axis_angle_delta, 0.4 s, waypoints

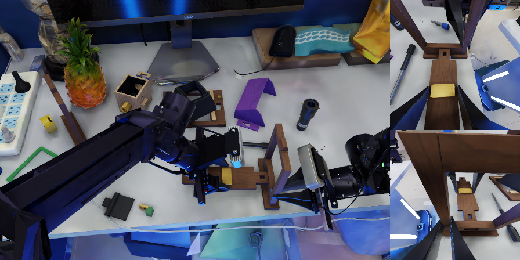R 287 -238 52, 24 89 -39, 97 -26 0, 12. L 356 -151 40, -17 -69 -71, -97 25 -1, 52. Camera 71 -12 607, 59 -15 -80, -25 -97 0

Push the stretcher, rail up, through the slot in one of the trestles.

right position: 0.0 0.0 0.0; gripper: 0.0
left position: -0.3 -0.9 0.0; rotation: -0.39 0.92 0.07 0.4; gripper: 1.1
